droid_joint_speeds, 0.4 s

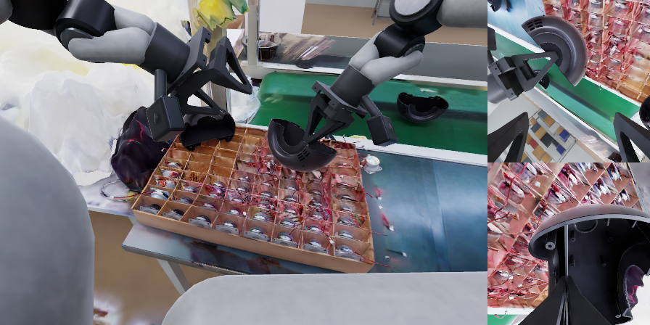R joints -88 47 -79 -93 -60 -67 4, 412 -65 163, -12 50 -86, -45 74 49, 2. L joints -64 82 -46 -127 -34 -55 -16, 394 83 259, 18 -71 -68, 28 70 -65, 73. Torso joints 480. Base. Camera 62 60 459, 70 0 -72, -1 -100 -1

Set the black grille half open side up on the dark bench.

[-0.59, 0.91, -0.93, -0.42, -0.82, 0.30, 0.11, 1.00, 0.00, 0.00, 0.00, 0.00, 0.00, 0.00, 0.00, 0.17, 0.000, 0.000, 0.000, 0.000]
